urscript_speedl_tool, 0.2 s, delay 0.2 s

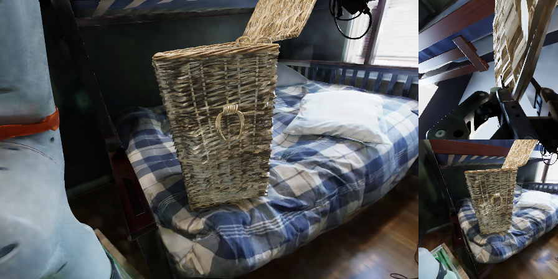R 327 -166 684, -3 -25 97, -82 -55 -17, 27. Camera 573, -4 46 89, 100 10 0

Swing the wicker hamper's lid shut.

speedl(in_tool([0.017, 0.250, -0.005, -0.41, -0.01, -0.98]), a=5)
rq_move(179)
